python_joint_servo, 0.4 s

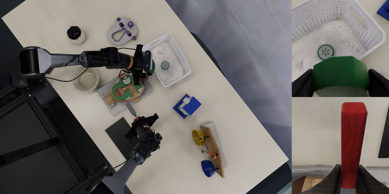R joints 12 102 -55 31 48 83, 289 -158 80, 1 37 -93, -100 6 2, 14. L joints -26 120 -94 -11 32 18, 467 -4 153, 51 -38 -77, -65 -76 -6, 53. Camera 348 -131 1175, 3 3 -100, 80 -60 0
right.servo_j([0.213, 1.788, -0.953, 0.548, 0.846, 1.444])
right.gripper.move(0.014)
left.servo_j([-0.461, 2.090, -1.648, -0.184, 0.555, 0.309])
left.gripper.move(0.053)

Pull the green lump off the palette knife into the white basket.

right.gripper.move(0.000)
left.servo_j([-0.431, 2.271, -1.957, -0.100, 0.712, 0.133])
left.gripper.move(0.043)
